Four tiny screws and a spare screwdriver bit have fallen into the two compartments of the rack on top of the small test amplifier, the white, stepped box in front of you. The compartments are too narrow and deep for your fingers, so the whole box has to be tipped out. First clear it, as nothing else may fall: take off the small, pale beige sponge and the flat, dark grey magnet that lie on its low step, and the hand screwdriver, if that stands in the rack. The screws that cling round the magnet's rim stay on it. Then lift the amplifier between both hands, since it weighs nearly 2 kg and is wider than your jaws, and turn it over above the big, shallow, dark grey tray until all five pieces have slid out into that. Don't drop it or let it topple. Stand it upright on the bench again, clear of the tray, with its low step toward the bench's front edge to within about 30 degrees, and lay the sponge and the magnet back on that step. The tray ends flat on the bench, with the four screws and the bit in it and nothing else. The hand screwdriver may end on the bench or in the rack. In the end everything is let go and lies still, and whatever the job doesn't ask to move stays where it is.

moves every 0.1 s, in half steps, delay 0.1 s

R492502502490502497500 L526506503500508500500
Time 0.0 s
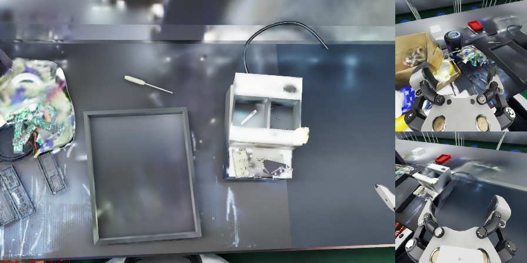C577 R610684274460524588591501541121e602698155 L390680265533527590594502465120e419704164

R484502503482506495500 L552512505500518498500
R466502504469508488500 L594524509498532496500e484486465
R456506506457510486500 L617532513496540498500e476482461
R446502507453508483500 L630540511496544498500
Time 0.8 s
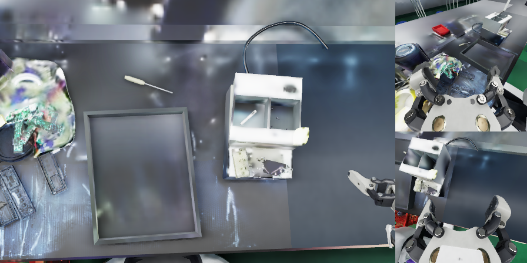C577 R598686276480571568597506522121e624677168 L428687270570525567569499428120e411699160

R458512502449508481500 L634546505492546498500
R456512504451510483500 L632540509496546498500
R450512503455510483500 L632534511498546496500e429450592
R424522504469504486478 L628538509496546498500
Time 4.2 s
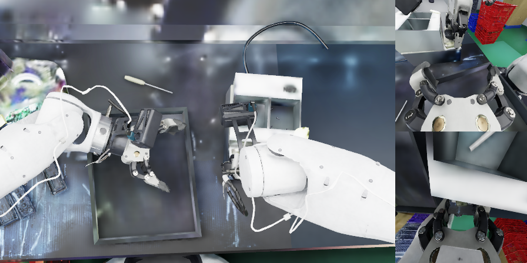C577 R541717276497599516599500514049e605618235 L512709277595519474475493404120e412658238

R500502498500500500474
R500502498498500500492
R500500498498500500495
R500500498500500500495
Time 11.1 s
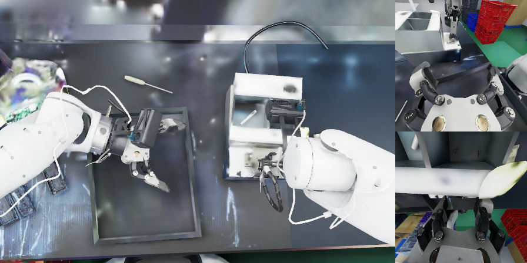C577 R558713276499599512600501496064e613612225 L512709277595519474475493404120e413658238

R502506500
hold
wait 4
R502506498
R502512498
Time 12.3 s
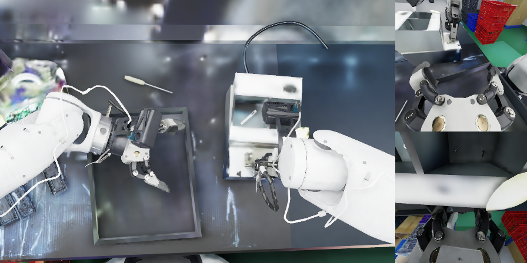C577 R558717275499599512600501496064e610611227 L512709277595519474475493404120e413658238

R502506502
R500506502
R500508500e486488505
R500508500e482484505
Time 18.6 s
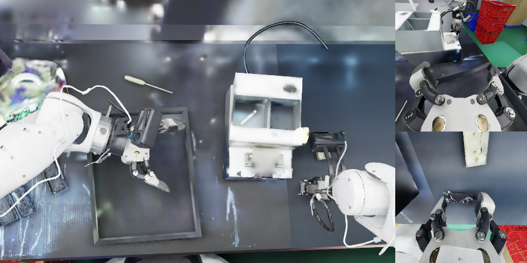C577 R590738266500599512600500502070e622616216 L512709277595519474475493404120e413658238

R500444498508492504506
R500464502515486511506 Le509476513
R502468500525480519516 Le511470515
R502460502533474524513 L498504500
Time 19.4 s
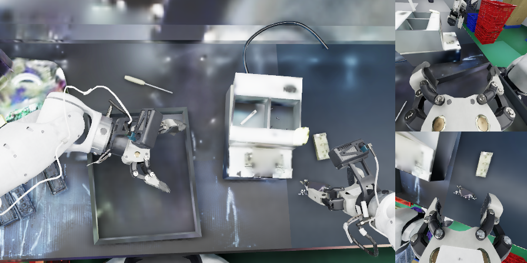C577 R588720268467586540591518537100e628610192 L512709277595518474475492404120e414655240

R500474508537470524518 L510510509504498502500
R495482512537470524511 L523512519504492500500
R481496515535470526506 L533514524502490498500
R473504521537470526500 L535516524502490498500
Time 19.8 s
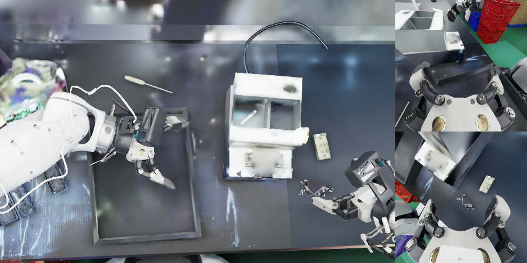C577 R586715270443565550576519562120e631615186 L515711280595520477478494403120e417653242

R463516526537470528500 L535518526504490498500
R458526530537470528500 L535516524504488498500e533500512
R456530536537470528500 L537516526504488500500e534500510
R456530536537470528500 L533522522504492502500
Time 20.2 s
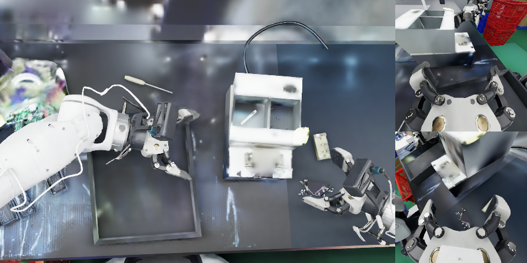C577 R577719274418535545552511585120e635643187 L523715285597520486486497401120e423657243

R462522536533476524500 L535516526504490498500
R468516534529480522500 L535518526504488498500
R478508527521486515500 L531514522504490500500
R485506523513492511500e478542531 L525512517504492500500
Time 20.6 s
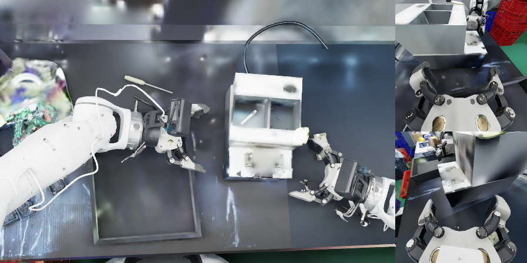C577 R570723279408516536537501593120e632667190 L529718290598520492492499400120e428659243

R495500512508498504500e491510520 L515504511
R498502504 L506502504
hold
hold
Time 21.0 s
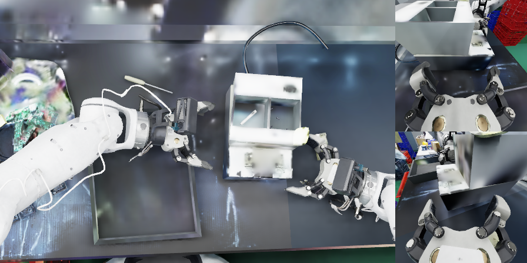C577 R569724281407512535535498594120e629672193 L531719291598520495495500400120e430660243

hold
hold
hold
hold
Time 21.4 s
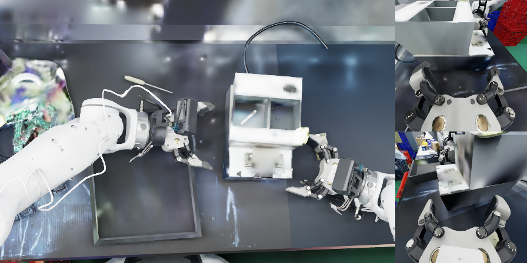C577 R569724281407511535535498594120e629672193 L531719291598520495495500400120e431660244

hold
hold
hold
R494500500 L508504498
R488500499 L516508497
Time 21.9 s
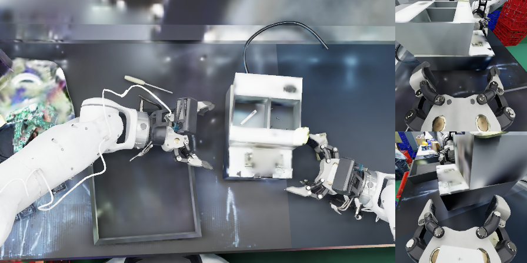C577 R568724281407512535535497594120e629672193 L531719292598520495495500400120e431660244

R482498499 L520512495
R480498499 L520516495
R482500499 L516514497
R484500499 L514512497
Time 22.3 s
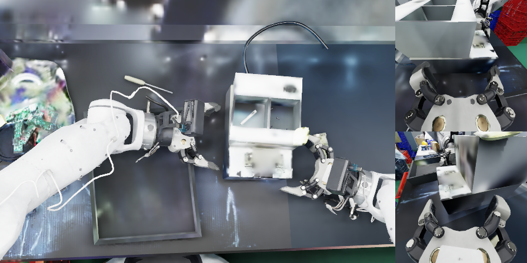C577 R565723281407512535535497594120e629671193 L535721291598520495495501400120e434661244

R488500501e501490512 L510508499
R490500499e503488512 L508504498
R494500498 L504502498
R494498500 L504502498
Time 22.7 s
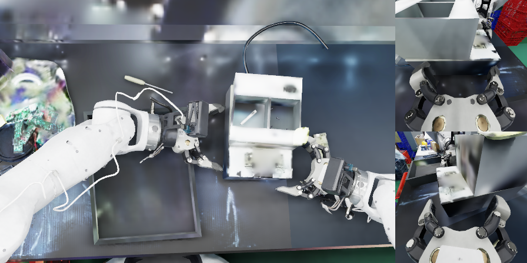C577 R564723281407512535535497594120e630670194 L537722291598520495495501400120e436663243

R494500500 L506502498
R494500500 L506502496
R492500498500498502500 L508500494498502498500
R490500495 L510498493
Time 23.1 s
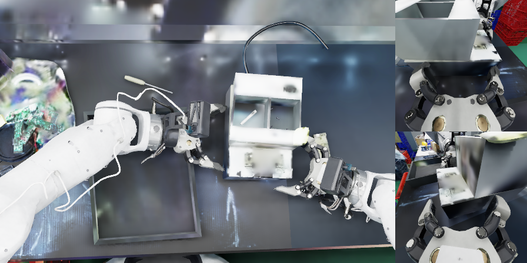C577 R563723281407512535535497594120e630670194 L538722291598520495495500400120e437663243

R488502495 L510498493
R488500495498498502500e501492510 L508498492
R488500493e501492512 L510496493
R488500493 L511494491498502498500
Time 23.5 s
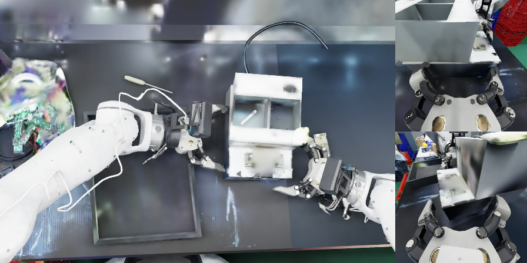C577 R562723281407511535535498594121e630669195 L539721291598520495495500400121e437663243

R488500493 L511496491
R488500493 L511496491
R488500493 L511496491
R488500493 L511496491
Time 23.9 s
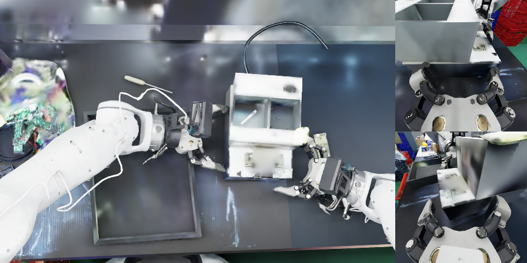C577 R562723281407511535535498594121e630669195 L539721291598520495495500400121e437663243

R488500493 L511496491
R488500493 L511494491
R488500493 L511494491
R488500493 L511496491
R486500493500496504500 L515494491
R484498493500496504500 L517492489498504496500
R482498493500496504500 L519490487498506496500
R480496493500496504500 L521490487500504496500
R478496493500494504500 L523488485500504496500
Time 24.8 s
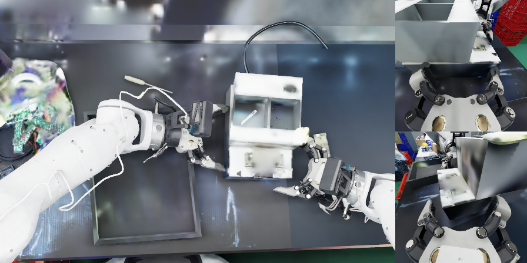C577 R562723281407511535535498594122e630669195 L539721291598520494494500400121e438663243

R476494493500494504500 L527486485498504494500
R474492495500496506500 L527484483498504494500
R474490495500496506500 L529482484498504494500
R472488494502494506500e499496512 L531480482498504494500
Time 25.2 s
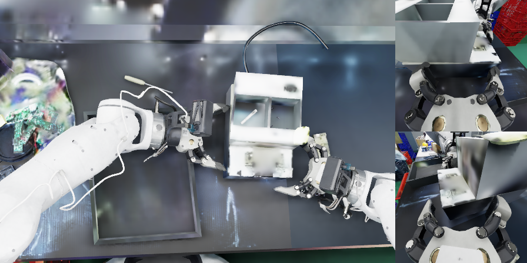C577 R562723281407511535535498594122e630669195 L539721291598520494494500400121e439663243

R472486494502494506500e499496512 L531478482498506492500
R472482492502494506500 L531474482498506492500
R470478490502494508500 L533470480498504492500
R471472488502492508500 L531462476498504492500
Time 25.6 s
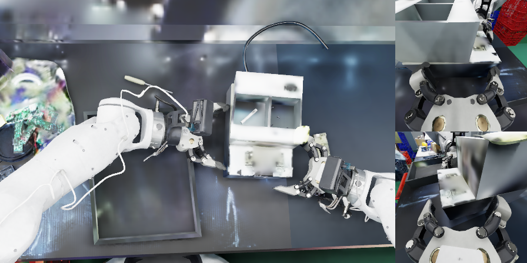C577 R562723281407511535535497594122e630668196 L539721291598520494494500400121e439663243

R469464486502492508500 L530454474499504490500
R469458486502492508500 L530446474499504490500
R471454486504492508500 L532442474499504490500
R470462490504492508500 L531448478499504490500
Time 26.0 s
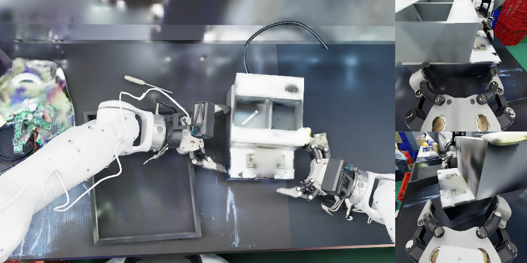C577 R562721280407512534534498594122e631666195 L539719290598521495494501400121e436661244

R470470492501494510500 L531456482499504490500
R470476494501494510500 L531464482497504490500
R470476492502494508500 L531464482499504488500
R470478492504494508500 L529464482499504488500
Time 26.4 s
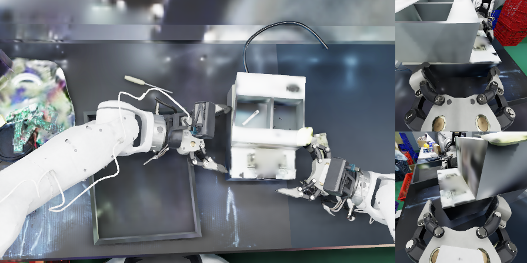C577 R562719280407512534534498594122e632664195 L539718290598521495495501400121e434659244

R470478492504492508500 L529464482499504488500
R468478492502492508500 L529466482497504490500
R470478494501494510500 L529466484497504490500
R468478494501494510500 L529466484499504490500
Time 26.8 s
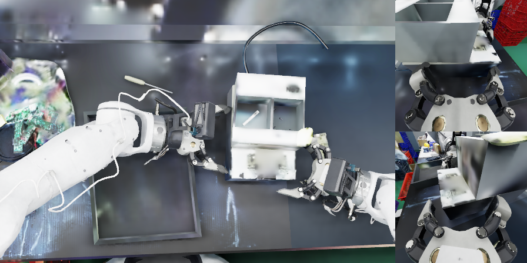C577 R563719280407512534534498594122e632664195 L539718289598521495495501400121e434659244

R468476494503494510500 L529464484499506490500
R468478494503494510500 L529466484499506490500
R468474492503494510500 L529462482499504490500
R470472492502494508500 L531460482499504490500
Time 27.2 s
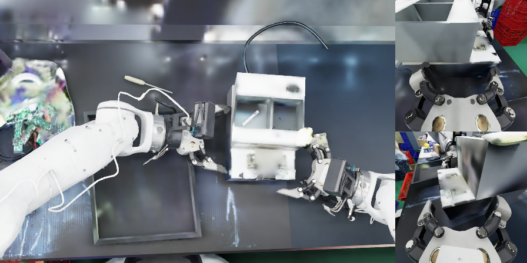C577 R562719280407512534534498594122e632664195 L539718289598521495495501400121e434659244

R469468488502492508500 L529454478499504490500
R469464486501492510500 L527450475499502490500
R463456482501490510500 L520442473497502490500
R457450480501490510500 L514438471497502490500
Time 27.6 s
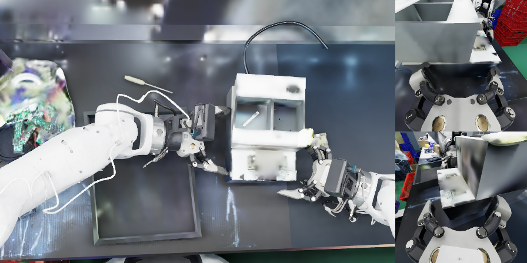C577 R562717279406512533533498594122e632663194 L539716288598521496496500400121e431657244

R443444477499490510500 L500430470497502490500
R433438474497488510500 L490424467494500492500
R421430472493486512500 L474418467490500493500
R414426469491486512500 L466416466488500493500
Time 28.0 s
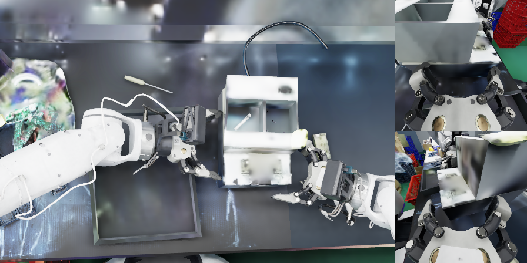C577 R556711276406512531531502595122e633659193 L533710285597522498499496400121e421652243

R408428467489486511500 L462420468488502493500e429474474
R410432465489486511500 L460426468486500493500e434480470
R414432467487486511500 L464428470484500491500
R416432467485486509500 L465432472484500491500
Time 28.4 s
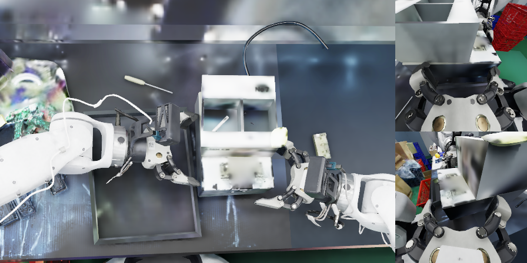C577 R543702272404513525527514595122e634657193 L519701280597524499502485401121e406645237

R422436468485484509500 L469436474482498493500
R424436466485482511500 L471442472480498493500
R428438468483482511500 L473446474480498493500
R430438468483482509500 L475450475480498493500
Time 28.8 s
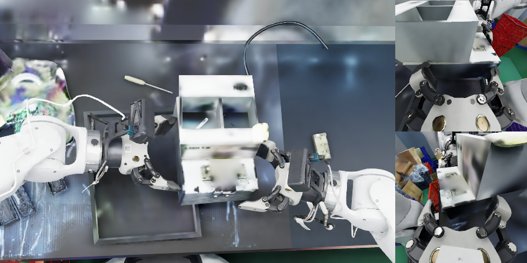C577 R534696270403516520524526594122e634657194 L510695278597523499506473404121e398641232

R434440468481484509500 L479454475480498493500e468492470
R436440468481484509500 L481454475478498493500e470494470
R440442469481484509500 L483454477476498491500
R442442471479482509500 L485454477478496491500
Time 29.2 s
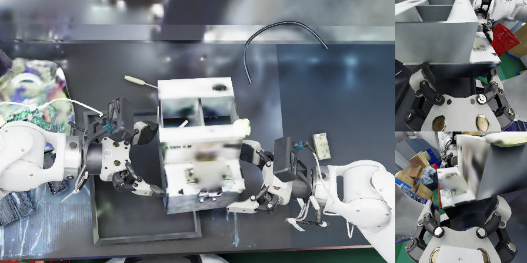C577 R527690268403519513520541589122e633659198 L503691274597523500510457410121e392639226

R444444471478482507500 L485458477476496491500
R444444471476484507500 L485458477472496490500
R445444473474484507500 L487460477473496488500
R447444473474482505500 L487460475471496488500e477500473
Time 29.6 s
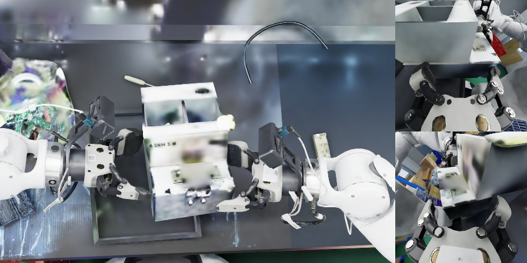C577 R521685266403523504517557580122e631660203 L497687271598520501513440421121e387636221

R449446475472484504500 L487464475469496488500e479504473
R451446479472486504500 L489464477471496488500
R455450481470486502500 L493466478469498488500
R457452482470486502500 L493468478469498488500
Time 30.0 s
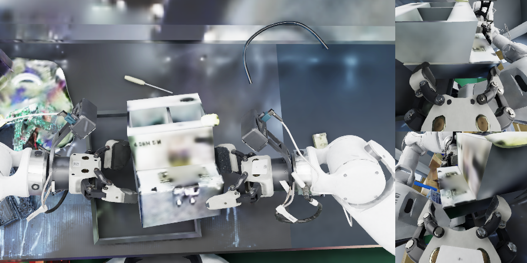C577 R516681264404527493516574565122e627662210 L491684268599516501514423438121e383636216

R459454484470488502500 L495470478469498488500e487510477
R459458484468488502500e470520540 L495472476469498486500e485514477
R461460484468490500500e468520540 L497472478467498486500
R463460486468490500500 L497472478467498486500
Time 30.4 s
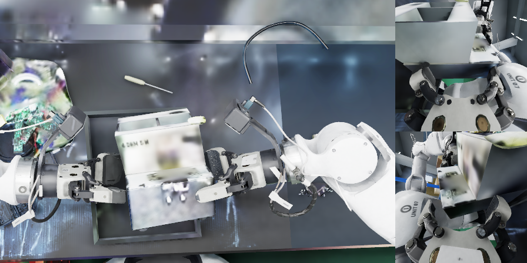C577 R512677264406529482518587546122e623664217 L487683265599512502511409459121e381637212

R465462486466490500500 L499474476465500486500
R467464488466492498500 L499476476465500484500
R469470488464492498500 L501480476465502484500
R469474488464492498500 L503482476463502486500
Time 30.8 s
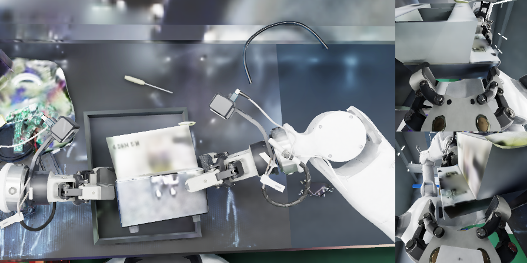C577 R509674263408528473523595522122e618665223 L484681263600505502505401485121e379638209

R470478490462494496500 L503482478463502486500e495518486
R471478488462492496500 L503482478463500486500e493520486
R473480488462492498500 L505484480461502486500
R474482491460494498500 L505486480461502486500
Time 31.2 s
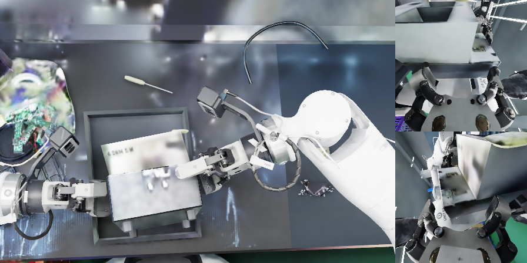C577 R506673263410526464529595495122e614666228 L483682259600499502499401514121e378640206

R476488491460496496500 L505488482461502486500
R477490489458494496500 L507490482461502486500
R481492489462494498500 L509490482463504486500
R480492491466494500500 L509492484467504488500
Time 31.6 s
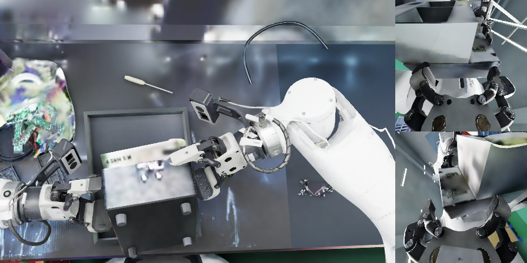C577 R504675264412519457536586465122e610667231 L481683257600492504491411545121e378642205

R482494491472496500500 L511492487472504490500
R484494491476496501500 L513492489478502491500e500514496
R487490489484496503500 L513490491484502493500e500512498
R485486489488496505500 L512486493490502493500
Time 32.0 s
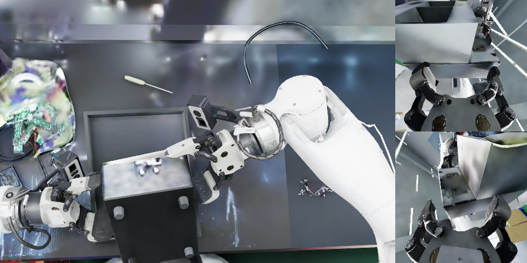C577 R504677265412515454539579452122e608668232 L481684256599490506488420558121e378643205

R485482489494494506500 L512482493496504494500
R485482489498494506500e493490510 L513482491500504494500
R485480489500494506500e495490510 L512482493502504494500
R487480489500496506500 L512482493
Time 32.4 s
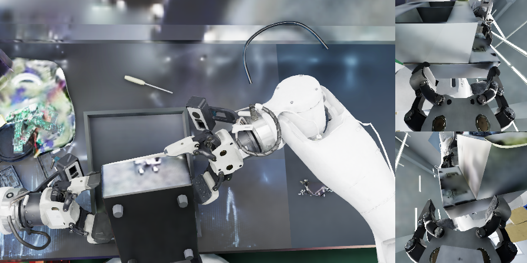C577 R504677265413514453539576449122e607668233 L481685256599490506488422561121e377644205

R487480489500496508500 L512482493
R487480489500496508500 L512482493
R487480489500496508500 L514482493
R487480489500496506500 L514482493
R487480489502496506500 L514482493
R487478489504496508500 L512480495504502496500
R489476487506496508500 L512480495506502496500
R489474487512496509500 L514478495512504497500
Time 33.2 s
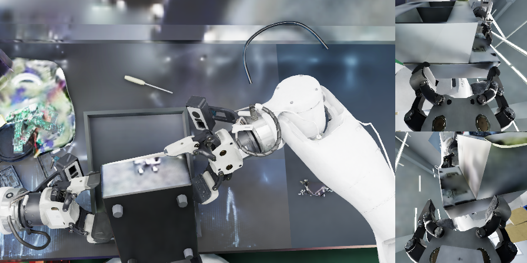C577 R504677265412514454539577449122e608667233 L481685256599490506488421560121e377644205

R489472487516496509500 L514476495516504497500
R489470489522496509500 L514474499522502499500
R489468489525496511500e506482504 L514474499526502499500
R491464489531496514500 L514472501532502500500
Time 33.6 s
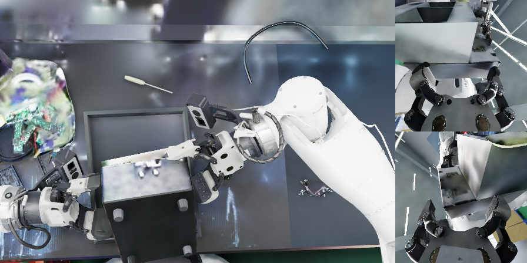C577 R504676264412517455537583459122e609666232 L481684257599491506490415551121e377643205

R493466488535496514500 L516472501538504502500
R493468486539496514500 L518472503542504504500
R495466488543496516500 L518472505544504504500
R495468488543496516500 L520474507542502504500
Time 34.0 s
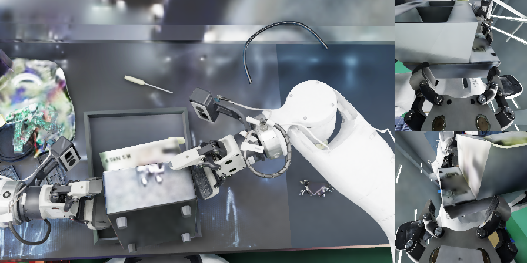C577 R505674263411523460533593481122e612664230 L482683258600496503495404528121e377642205

R497470488543498516500 L522474507542502504500e502504502
R499474488541498518500 L524476507542504504500e502506504
R499476486541496518500 L524478505542504504500
R497480486541496518500 L524482505542504504500
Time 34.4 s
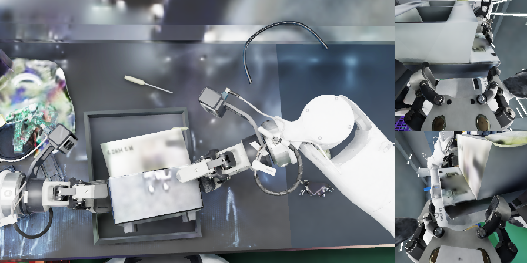C577 R507674263409527468526596509122e617662227 L483682261600502503502400499121e377642205

R499480486541498518500 L526480505542506504500
R499482486539498518500 L528482508540506504500
R499484484539498518500 L528482510540504502500
R499486484539498518500 L528482510540504502500
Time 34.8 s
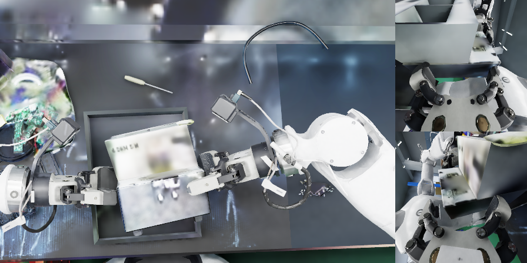C577 R510676263407529478519590538122e621662220 L486683263600509502509406468121e378642207

R499486482537498518500 L530482510538506502500
R499486482537498516500e516512469 L532482510538506502500
R499488480537498516500e514512467 L532482510538506502500e507516512
R499488480537498518500 L534482510536506500500e507520510
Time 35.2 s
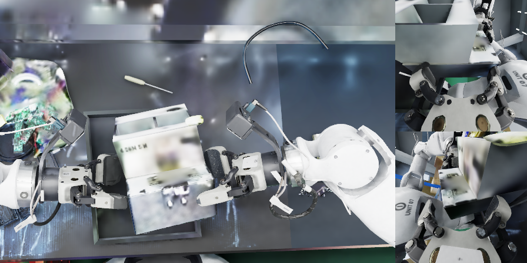C577 R513678263405528486515580558122e625663214 L489684264599514502513416447121e379642209

R499492480535498518500 L536484510536506498500
R499492478535498518500 L536484508536506498500
R499492476535498516500 L538484506534506498500
R501494476533498516500 L540484504534508498500
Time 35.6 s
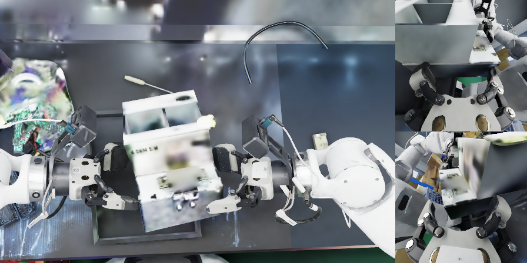C577 R517682264403525496513564576122e629662207 L492686267598519503515433428121e381645211

R501496476531498516500 L542486504532508498500
R501496476529496516500 L542484504530506496500
R501496476527496514500 L544484504528506496500
R501496478527496514500 L544484502528508496500
